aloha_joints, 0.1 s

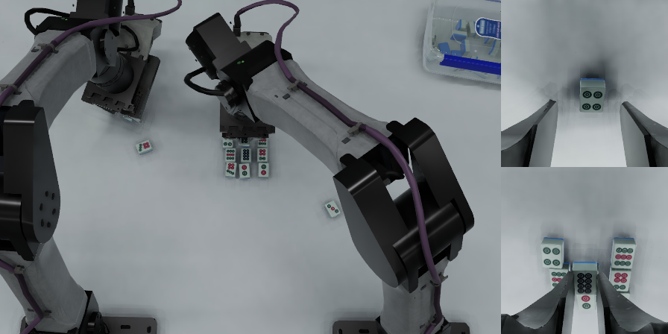R joints 37 113 82 -45 8 36, 319 5 45, 29 3 -96, 0 -100 -4, 16. L joints -4 111 74 -41 4 15, 366 203 23, 22 -9 -97, -33 -94 1, 45. Camera -10 -15 860, 32 1 -95, 2 -100 -1
[-0.062, 1.934, 1.297, -0.710, 0.078, 0.262, 0.52, 0.643, 1.964, 1.434, -0.784, 0.145, 0.633, 0.18]

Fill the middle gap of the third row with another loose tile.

[-0.076, 1.939, 1.285, -0.668, 0.072, 0.278, 0.52, 0.643, 1.990, 1.428, -0.744, 0.151, 0.624, 0.10]
